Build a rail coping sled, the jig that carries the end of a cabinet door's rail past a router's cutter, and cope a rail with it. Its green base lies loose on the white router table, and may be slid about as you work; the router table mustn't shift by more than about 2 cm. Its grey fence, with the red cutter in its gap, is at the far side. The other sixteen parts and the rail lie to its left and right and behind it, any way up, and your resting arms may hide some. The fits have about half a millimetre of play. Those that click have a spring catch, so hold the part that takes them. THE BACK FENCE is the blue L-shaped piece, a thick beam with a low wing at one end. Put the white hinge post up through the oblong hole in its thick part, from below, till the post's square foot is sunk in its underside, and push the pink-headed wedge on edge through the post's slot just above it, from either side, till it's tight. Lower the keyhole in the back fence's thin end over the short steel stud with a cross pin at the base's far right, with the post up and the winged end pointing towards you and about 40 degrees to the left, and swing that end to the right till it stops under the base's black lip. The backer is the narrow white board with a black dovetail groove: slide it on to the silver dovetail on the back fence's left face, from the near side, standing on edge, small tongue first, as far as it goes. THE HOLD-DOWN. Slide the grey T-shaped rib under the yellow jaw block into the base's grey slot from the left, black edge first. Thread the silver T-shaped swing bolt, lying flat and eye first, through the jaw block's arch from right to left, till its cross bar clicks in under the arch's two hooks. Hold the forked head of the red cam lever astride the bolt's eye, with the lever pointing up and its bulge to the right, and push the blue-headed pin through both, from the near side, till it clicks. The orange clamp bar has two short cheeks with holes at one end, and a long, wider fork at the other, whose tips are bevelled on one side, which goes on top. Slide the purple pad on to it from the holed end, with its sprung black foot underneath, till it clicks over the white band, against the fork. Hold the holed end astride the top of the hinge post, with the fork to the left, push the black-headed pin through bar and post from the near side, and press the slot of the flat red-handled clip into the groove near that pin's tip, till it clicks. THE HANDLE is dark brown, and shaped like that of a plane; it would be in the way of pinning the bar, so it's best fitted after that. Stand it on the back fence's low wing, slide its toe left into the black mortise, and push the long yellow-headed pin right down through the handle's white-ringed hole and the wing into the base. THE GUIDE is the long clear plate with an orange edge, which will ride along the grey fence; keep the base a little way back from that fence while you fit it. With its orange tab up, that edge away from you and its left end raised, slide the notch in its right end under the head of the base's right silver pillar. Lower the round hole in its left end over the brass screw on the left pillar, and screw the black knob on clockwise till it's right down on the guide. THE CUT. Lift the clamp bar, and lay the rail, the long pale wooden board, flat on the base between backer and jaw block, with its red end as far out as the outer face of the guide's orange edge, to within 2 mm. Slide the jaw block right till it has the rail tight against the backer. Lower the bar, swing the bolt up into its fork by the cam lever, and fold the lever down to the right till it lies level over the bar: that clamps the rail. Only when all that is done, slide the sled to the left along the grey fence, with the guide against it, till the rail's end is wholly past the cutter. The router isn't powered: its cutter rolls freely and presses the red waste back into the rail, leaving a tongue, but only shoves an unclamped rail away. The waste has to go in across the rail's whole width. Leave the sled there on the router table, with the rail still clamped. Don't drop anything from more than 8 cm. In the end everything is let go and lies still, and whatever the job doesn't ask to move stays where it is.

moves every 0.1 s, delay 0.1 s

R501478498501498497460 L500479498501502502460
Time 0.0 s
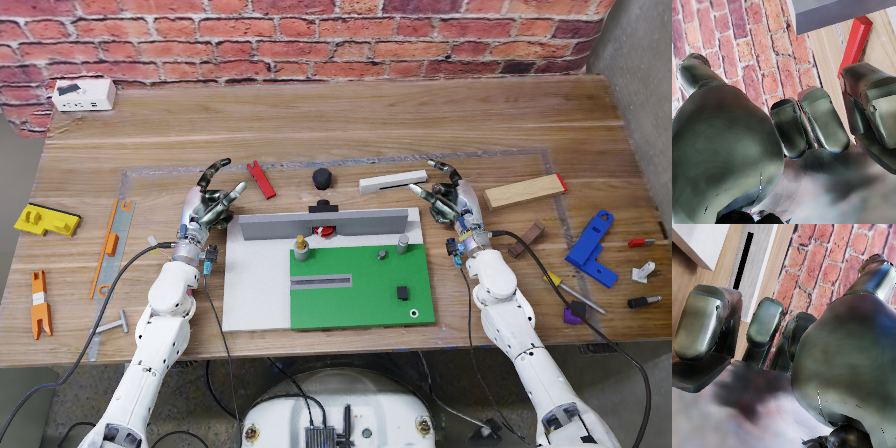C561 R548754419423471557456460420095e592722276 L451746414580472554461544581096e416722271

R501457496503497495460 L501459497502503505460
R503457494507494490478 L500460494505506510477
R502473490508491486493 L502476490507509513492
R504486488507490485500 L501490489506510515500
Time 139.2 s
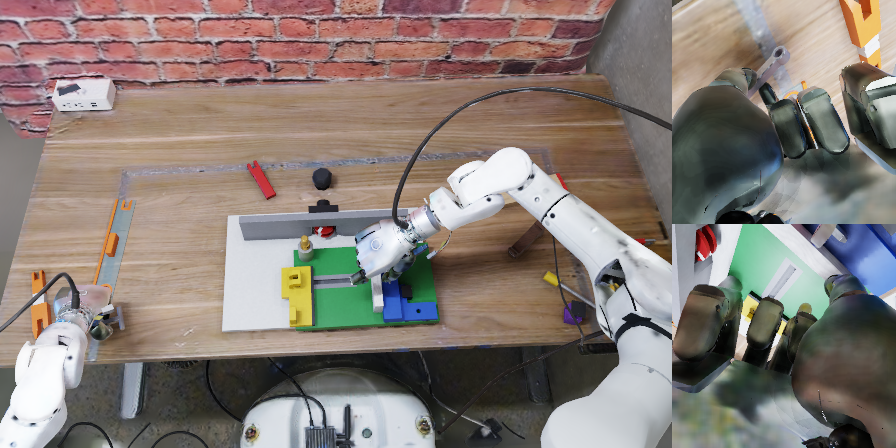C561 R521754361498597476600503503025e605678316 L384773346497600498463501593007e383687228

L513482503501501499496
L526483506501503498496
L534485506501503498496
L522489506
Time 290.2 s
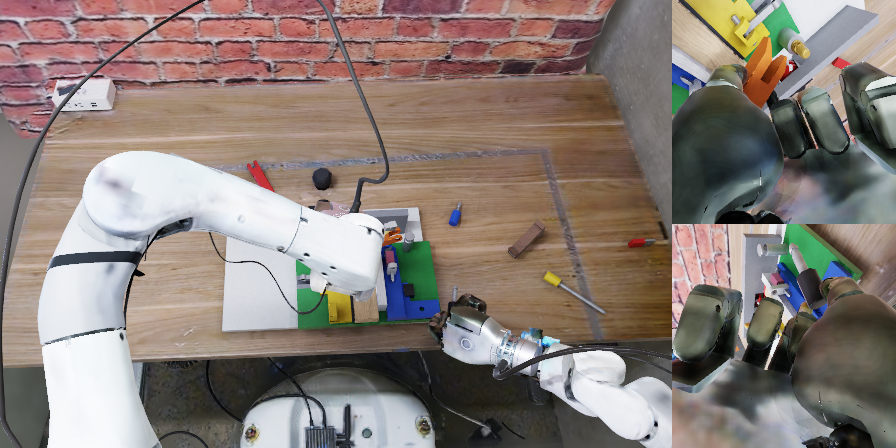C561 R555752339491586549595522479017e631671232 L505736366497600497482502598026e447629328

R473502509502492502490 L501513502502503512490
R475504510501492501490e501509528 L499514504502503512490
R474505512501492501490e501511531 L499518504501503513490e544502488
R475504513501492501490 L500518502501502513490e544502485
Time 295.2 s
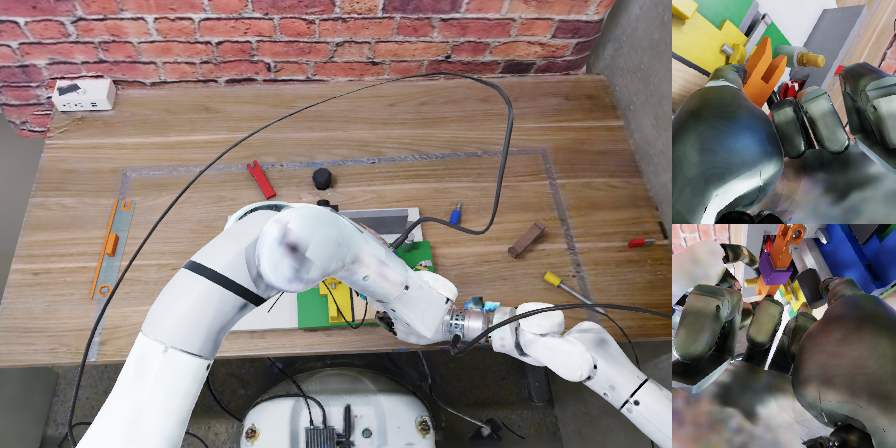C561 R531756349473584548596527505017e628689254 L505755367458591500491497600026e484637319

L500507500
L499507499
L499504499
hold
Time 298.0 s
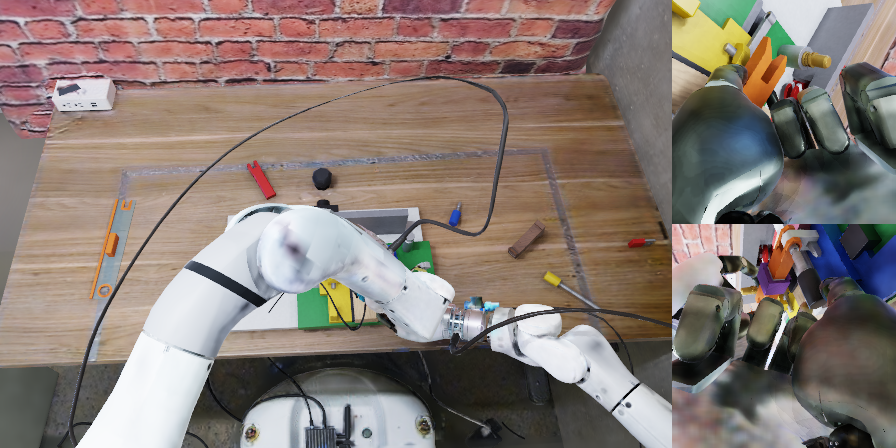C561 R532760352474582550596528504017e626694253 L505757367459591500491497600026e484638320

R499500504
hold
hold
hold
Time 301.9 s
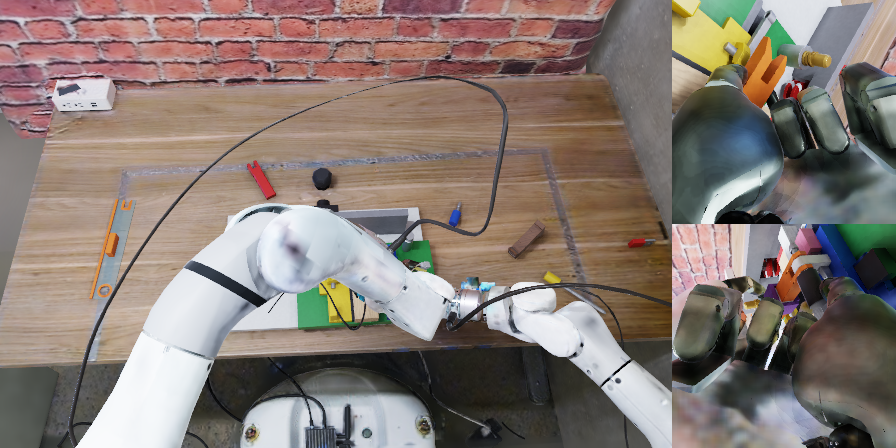C561 R531760360474583549596528504017e624698260 L505757367459591500491496600026e484638320

R501499502501501500516
R501499502501501500516
R501499502500501500512
R499502497
R499502497
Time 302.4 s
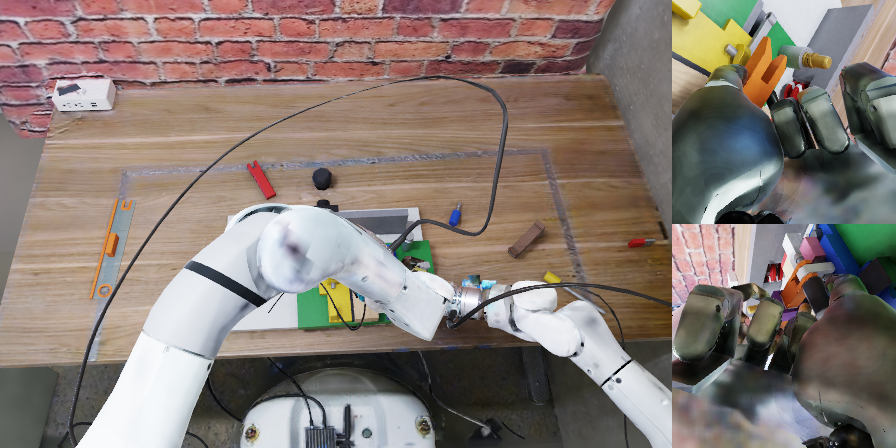C561 R532759362475583550596527503027e624698260 L505757367459591499491497600026e484638320

R499502497
R499502497
R499501498
hold
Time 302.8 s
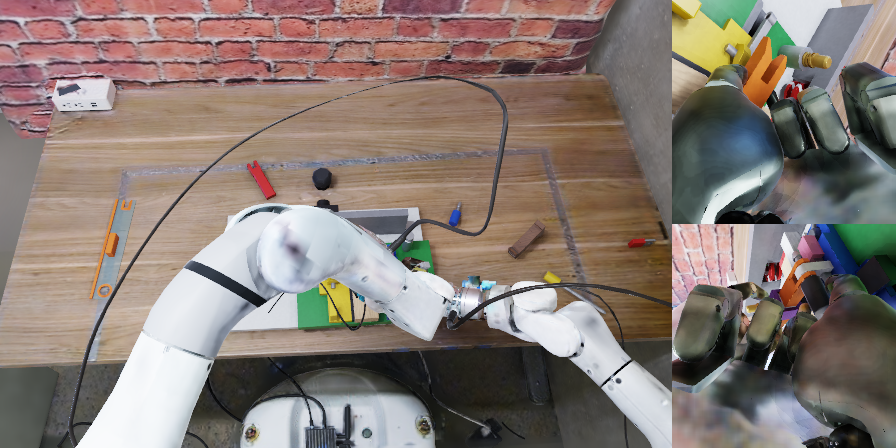C561 R532759362475583550596528503027e624698260 L505757367459591499491497600026e484638320

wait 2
L500501500500500498490
L500502501500500497490
L499503500500500497490
L499503500500500497490
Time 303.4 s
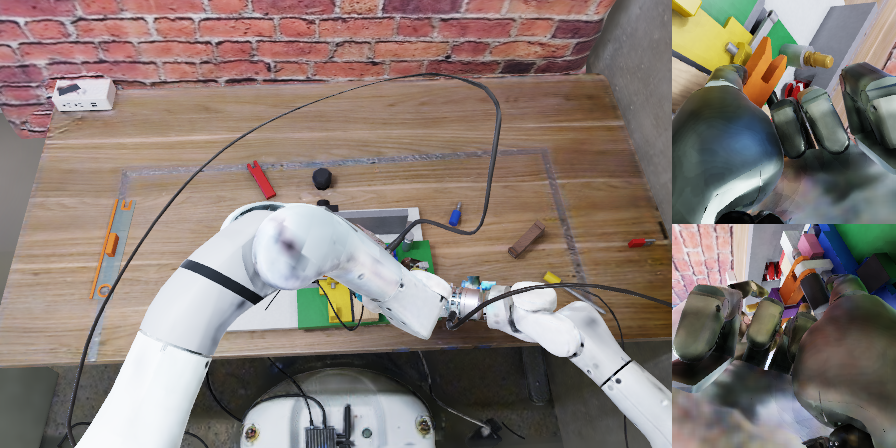C561 R532759361475583549596528503027e624698260 L505758367461592500492497600026e483638320

L499503500e499496500
Le502496498
hold
hold
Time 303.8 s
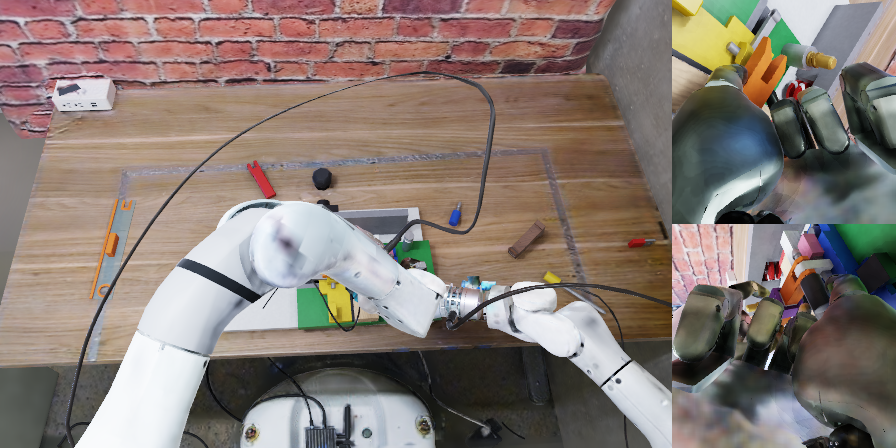C561 R532759361475583549596528503027e624698260 L505758367463593500492497600026e482638321

L500500500500500500518
L500500500500500500518
L500500500500500500515
hold
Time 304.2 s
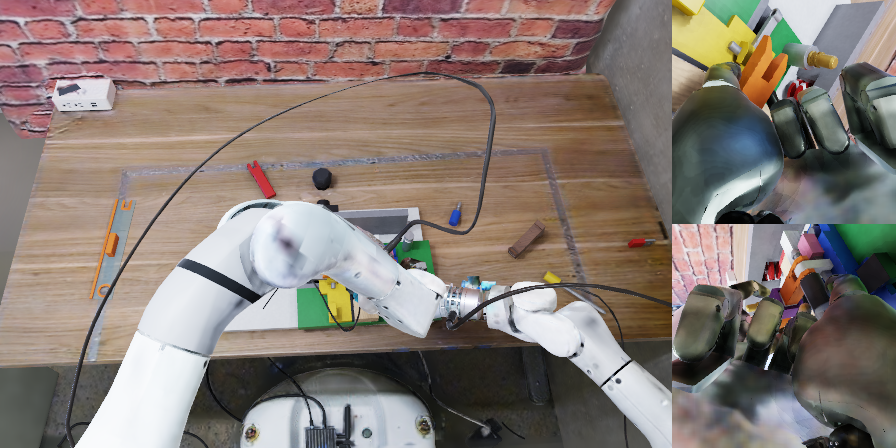C561 R532759361475583549596528503027e624698260 L506759367463593500492497600037e482637321

hold
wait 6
R501493498
R502486497
R503481497
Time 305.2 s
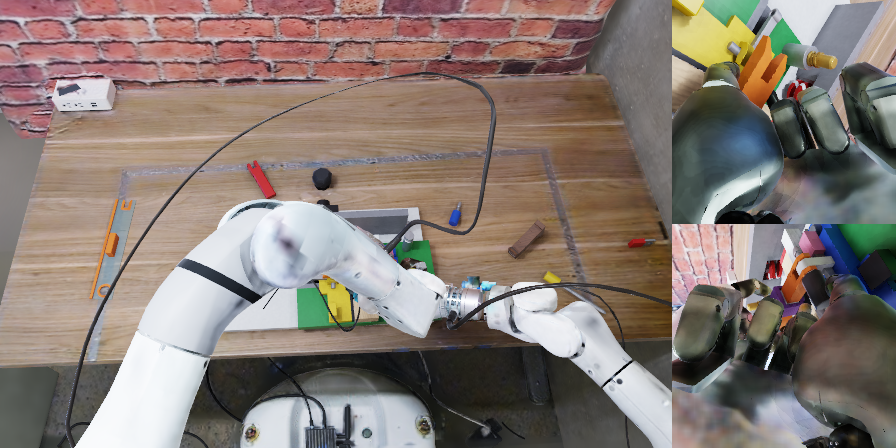C561 R532758361474583549596528503027e624697259 L505759367463593500492497600038e482637321

R503481498
R503481497
R503481497
R517491502500504499500
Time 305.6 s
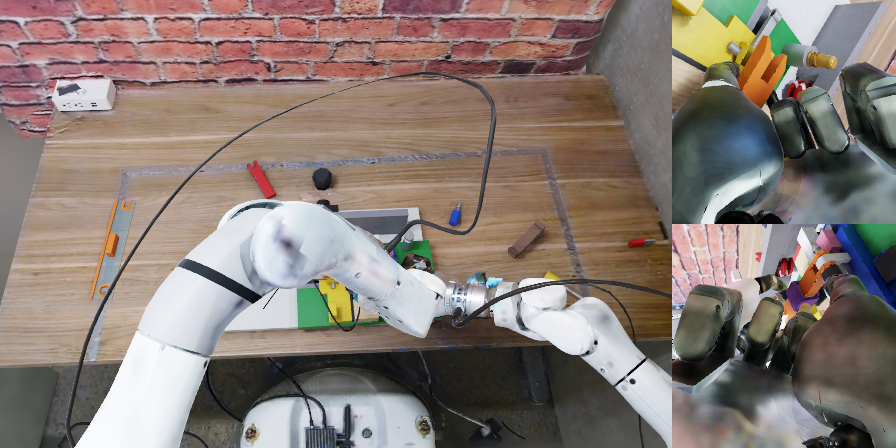C561 R532750359474583549596528503027e627693258 L505759367463593500492497600038e482637321

R531501506500509498500
R539506508499512498500
R525504505499508499500
R525503506499508499500
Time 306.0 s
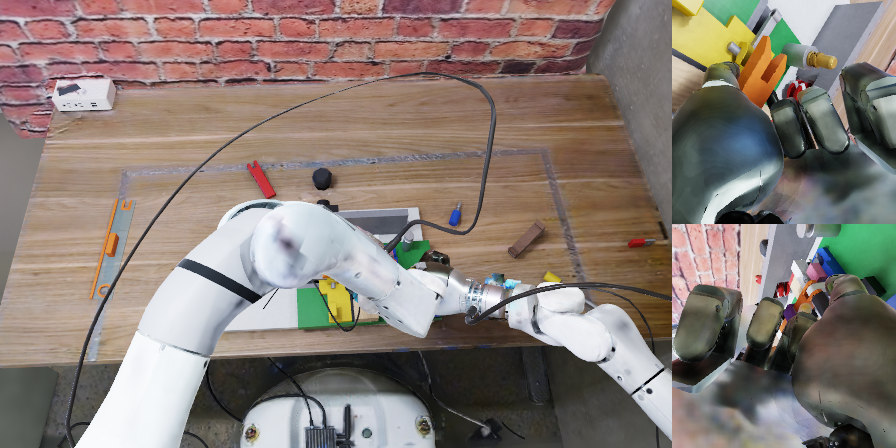C561 R542750361481584551596526492027e628690253 L505759367463593500492497600038e482637321

R531503507499510498500
R538505509499512498500
R524503505499507499500
R524503505499507499500
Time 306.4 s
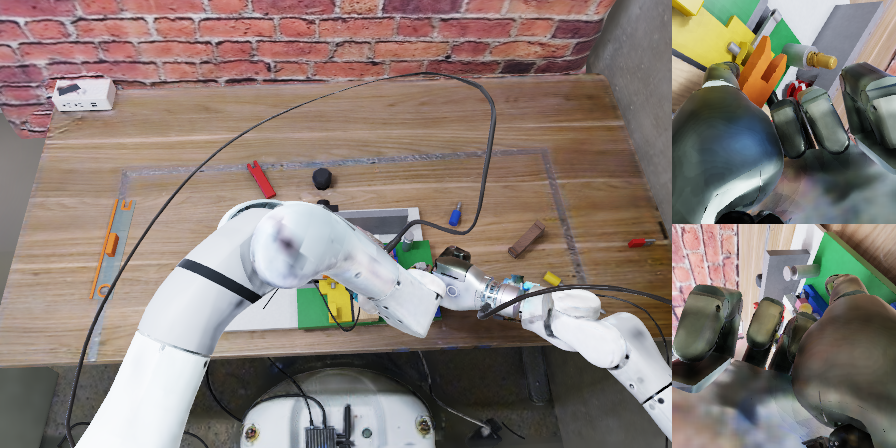C561 R553752364490585551595524480027e628689249 L505759367463593500492497600038e482637321

R531504507499510498500
R539506508499512498500
R524503505499508499500
R524503505499508499500
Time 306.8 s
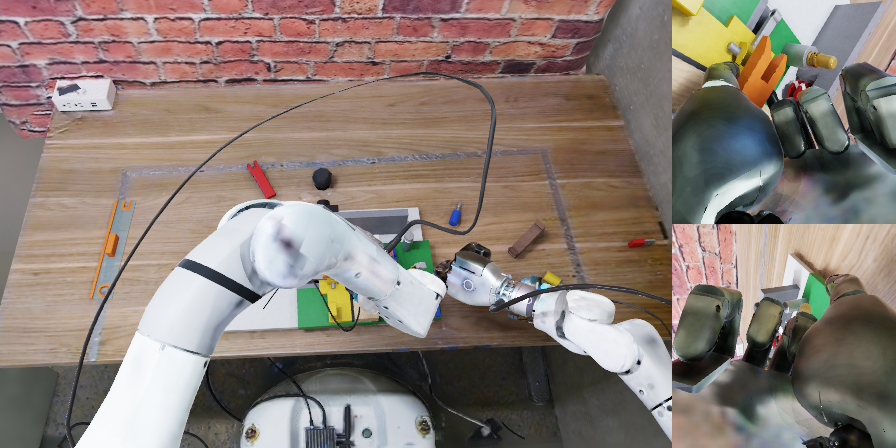C561 R565754367498586551592521468027e628690245 L505759367463593500492497600038e482637321

R531503506499510499500
R538505508499512498500
R524503505499507499500
R523503505499507499500
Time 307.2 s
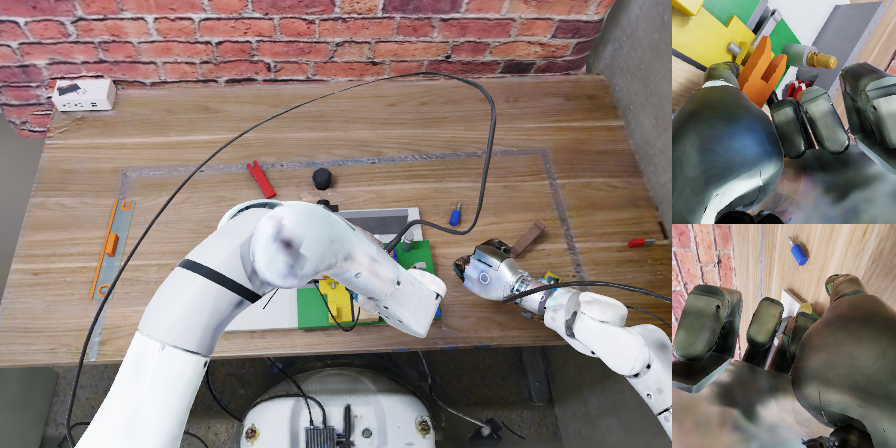C561 R576755369506587549588519456027e627691243 L505759367463593500492497600038e482637321

R531504506499510499500
R539505508499512498500
R525503505499508499500
R524502506499508499500
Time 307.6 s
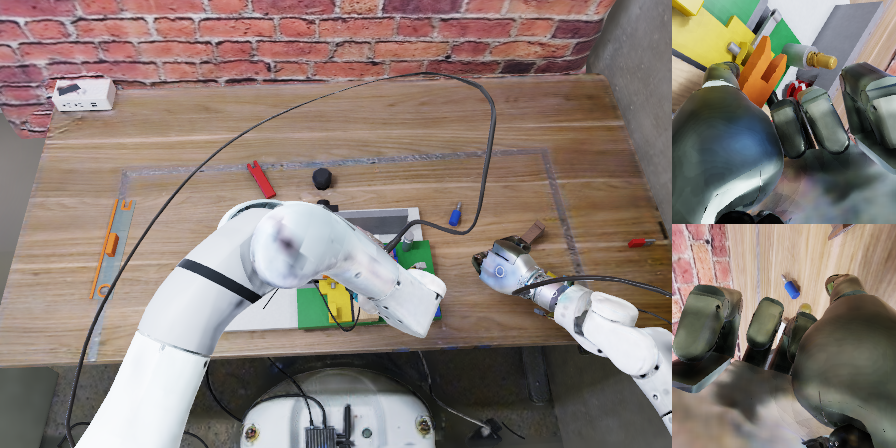C561 R587757371513588546582516445027e626692242 L505759367463593500492497600038e482637321

R531503508499510499500
R538504509499512498500
R524501506500507499500
R523500507500507499500
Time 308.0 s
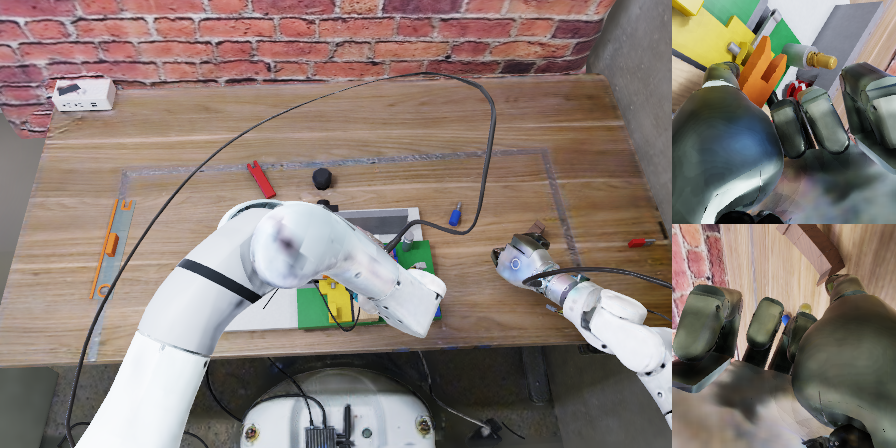C561 R598759374521588542574514434027e626693242 L505759367463593500492497600038e482637321

R531502508499510499500
R538504509499512498500
R523503506500507499500
R523503506500507499500
